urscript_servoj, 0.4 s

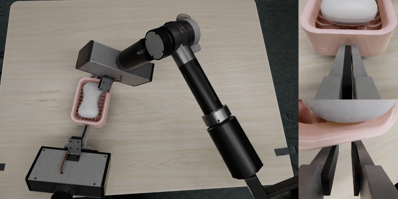R joints 145 -92 -123 -53 46 79 -143, 609 -6 61, 18 48 -86, 12 85 51, 10. L joints -76 -104 151 -97 63 64 -53, 463 19 58, 83 -12 -55, -15 -99 -1, 0. Camera 343 -105 679, 30 -6 -95, -5 -100 5
servoj([2.5313, -1.6003, -2.1405, -0.9163, 0.8114, 1.3738, -2.4935]) # right
rq_move(223) # right
servoj([-1.3309, -1.8154, 2.6367, -1.6924, 1.0979, 1.1192, -0.9331]) # left
rq_move(255) # left

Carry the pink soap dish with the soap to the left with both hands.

servoj([2.5716, -1.6559, -2.1582, -0.8228, 0.8307, 1.3639, -2.5687]) # right
rq_move(221) # right
servoj([-1.3367, -1.8197, 2.6456, -1.6796, 1.1459, 1.1817, -1.0092]) # left
